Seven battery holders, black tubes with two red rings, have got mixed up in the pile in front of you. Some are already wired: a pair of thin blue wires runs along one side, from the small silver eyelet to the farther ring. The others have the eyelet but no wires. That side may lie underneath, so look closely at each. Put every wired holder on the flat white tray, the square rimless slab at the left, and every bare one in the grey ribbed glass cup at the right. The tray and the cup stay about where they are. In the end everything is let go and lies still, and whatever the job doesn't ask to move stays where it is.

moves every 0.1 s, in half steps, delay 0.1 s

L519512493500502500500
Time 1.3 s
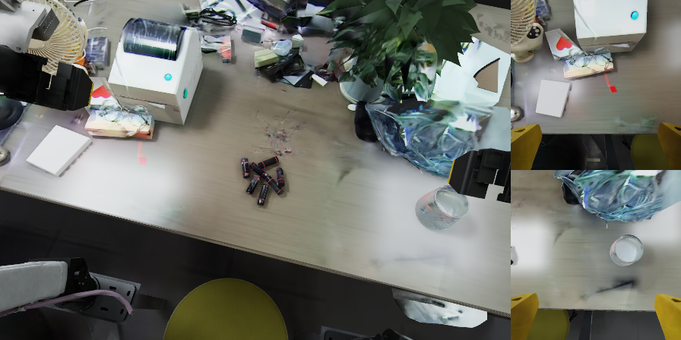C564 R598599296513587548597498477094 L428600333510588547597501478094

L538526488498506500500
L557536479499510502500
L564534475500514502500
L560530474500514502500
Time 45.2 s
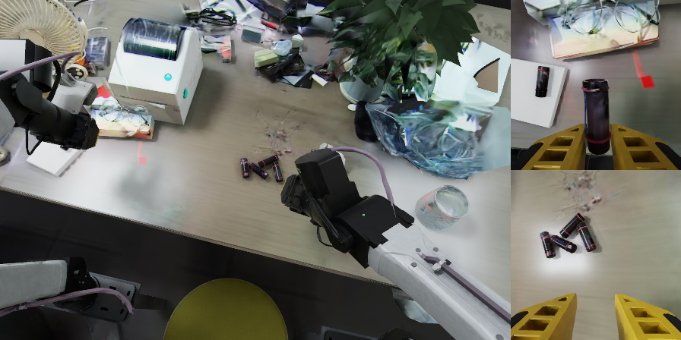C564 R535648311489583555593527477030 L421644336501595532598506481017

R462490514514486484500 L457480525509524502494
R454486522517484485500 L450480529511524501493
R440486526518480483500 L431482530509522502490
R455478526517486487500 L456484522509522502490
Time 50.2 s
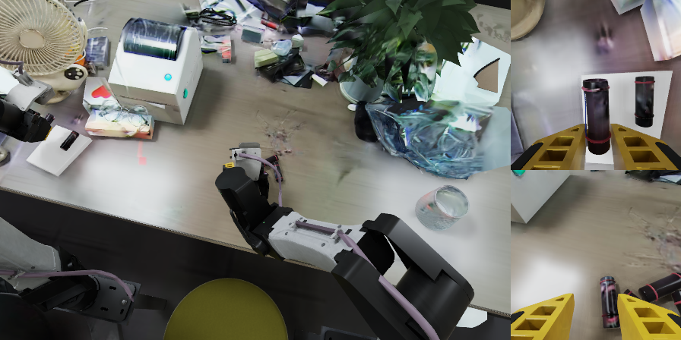C564 R505663332490551586599505509034 L386661350507595530592506460017

R518562481487500489500 L505544497487500497490
R520562481487500489500 L503544497487500497490
R520564481487500489500 L503544497489500497490
R520564481487500489500 L504544499489500497490
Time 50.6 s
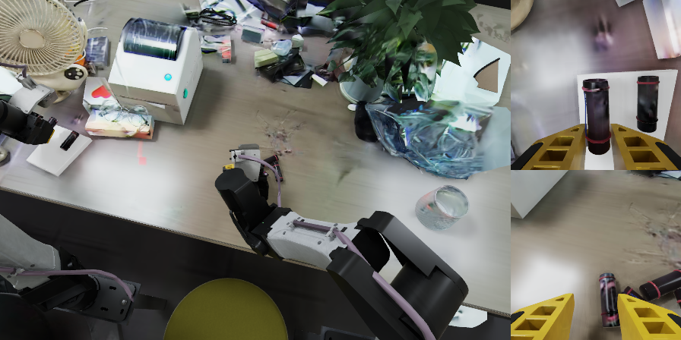C564 R505665332491552585600504509034 L386664350509596528592503460017

R520562481487500489500 L504540499489500497490
R518556483489500490500 L505536497489500497490
R518550483489500490500 L504530499491500498490
R518550483489500490500 L504526499491500498490
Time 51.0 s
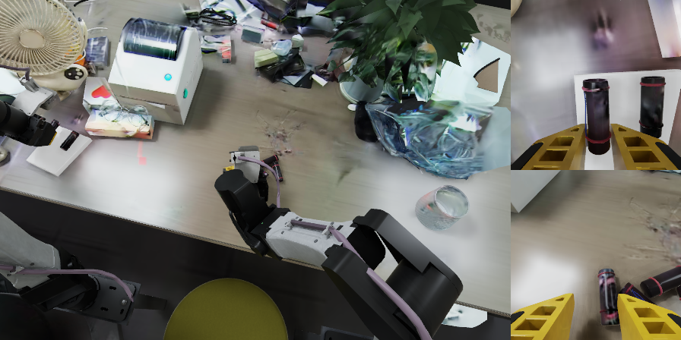C564 R505667332491553585600503509034 L386666350509596526592502460017

R518548483489500490500 L504526499491500498490
R518550483489500490500 L504526499493500498490
R517540485492500492500 L502518500
R510524491495500495500 L500508502
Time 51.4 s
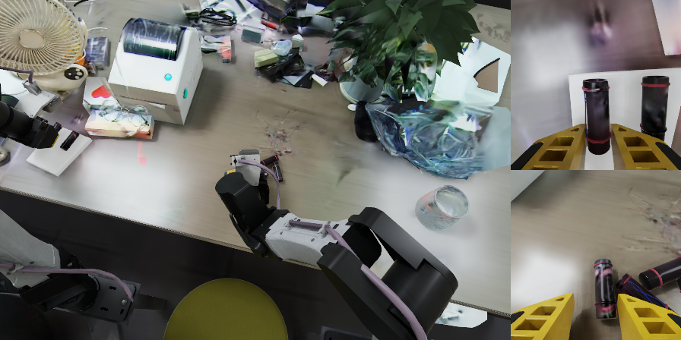C564 R506671330493555583600500509034 L386669349511596524592500460017

R505510497
hold
hold
hold
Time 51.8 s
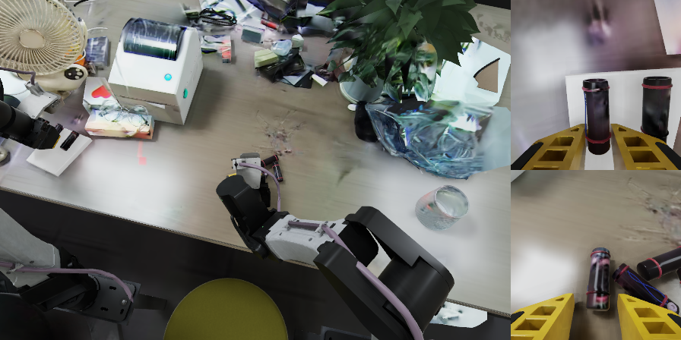C564 R507673330493556582600499509034 L386670349511597523592500460017

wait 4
R500500500500500500475 L500498502500500502514
R500500500500500500475 L500498502500500502508
R500500500500500500488
R500500500500500500492
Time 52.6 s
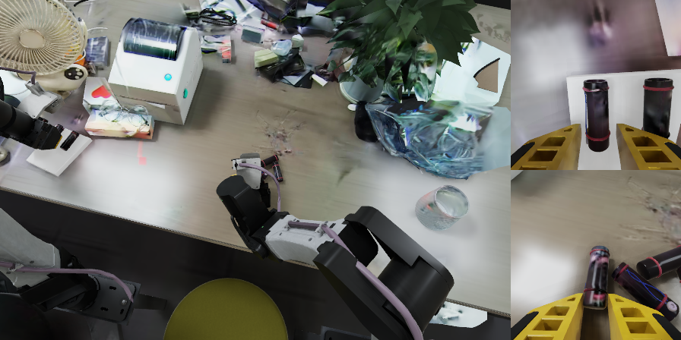C564 R507673329493556582600499509018 L386670349510597523592500460026

R500500500500500500492
R500500500500500500492
hold
R499486502502500501490 L499484502502500501500
R497472503505500503490 L497472503507500502500
R497452505508500506490 L497454505512500505500
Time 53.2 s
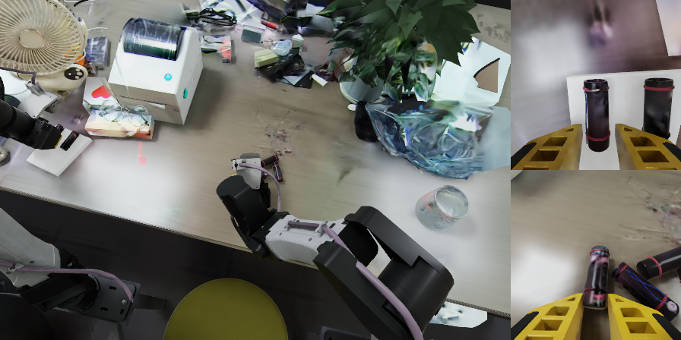C564 R507673329493556582600499509018 L386670349510597523592500460025

R495430505510500508490 L496436507516500506500
R494402508515500511490 L496414507521500509500
R492382510520500515490 L498406507523500509500
R494398510515498525490 L514402498518498497500
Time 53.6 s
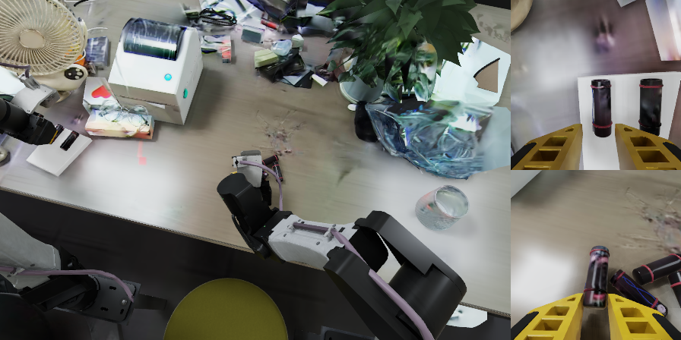C564 R507667330492554584600501509018 L386663350507595529591506460025

R497426505506496533490 L529402491511496487500
R496454501501496529490 L526422497511496487500
R496460501498496533490 L543434497513492478500
R495452503498496540490 L564444486511492468500
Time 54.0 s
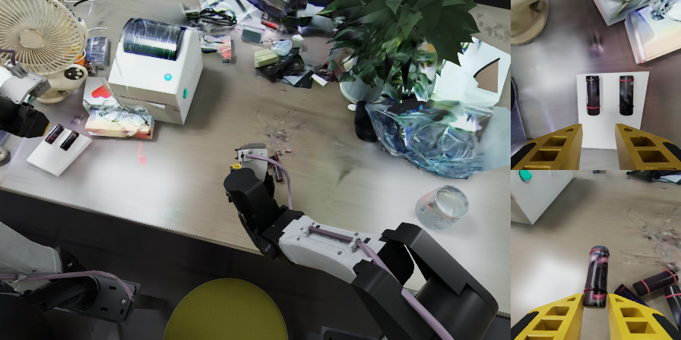C564 R506660330486551585599509511018 L388653349509595531592504462025

R495448503500496539490 L566450485508492467500
R495444505498496542490 L576456483510492465500
R494448501497494544490 L589468475506490459500
R494452501498494540490 L583478470503492462500
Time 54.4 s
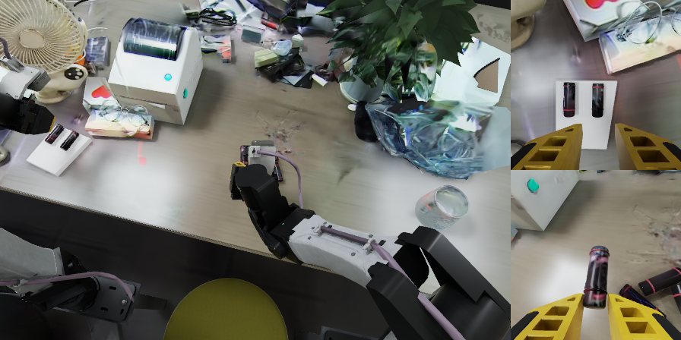C564 R507658330476552582596524512018 L397647347521591535594491466025

R492450500498494540490 L587480470500492459500
R492448500496492542490 L591480469499490455500
R492448500498494540490 L583480470500492459500
R494448500498494540490 L588478471499492457505
